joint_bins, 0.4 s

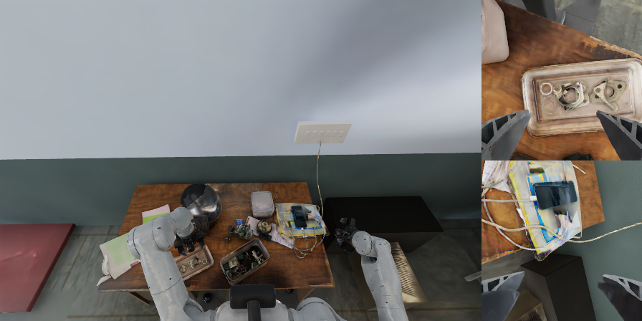R joints -128 -27 141 -113 -8 13 65, 398 -472 265, 62 4 -78, 76 -26 60, 79. L joints 139 69 -90 -96 -9 -43 -19, 357 273 140, -21 -8 -98, -35 94 0, 70. Camera -71 31 1301, 68 -1 -74, -2 -100 0

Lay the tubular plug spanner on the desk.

86 209 140 129 119 81 115 255 128 128 128 128 128 128 128 225
